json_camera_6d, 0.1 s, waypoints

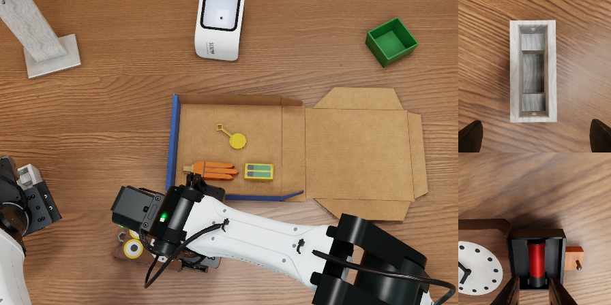R -57 162 849, 2 33 94, 97 23 -10, 21. L -347 93 860, -15 -10 98, 91 -41 9, 71. Camera 905, -4 -32 -95
{"right": {"position": [-0.057, 0.162, 0.849], "rotation": [0.252, -0.915, 0.315, 0.968, 0.232, -0.100], "gripper": 0.021}, "left": {"position": [-0.347, 0.093, 0.860], "rotation": [-0.390, -0.909, -0.148, 0.909, -0.406, 0.095], "gripper": 0.071}}

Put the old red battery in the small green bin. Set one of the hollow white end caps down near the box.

{"right": {"position": [-0.053, 0.167, 0.853], "rotation": [0.241, -0.921, 0.306, 0.969, 0.213, -0.121], "gripper": 0.021}, "left": {"position": [-0.349, 0.091, 0.858], "rotation": [-0.390, -0.908, -0.154, 0.908, -0.407, 0.099], "gripper": 0.070}}
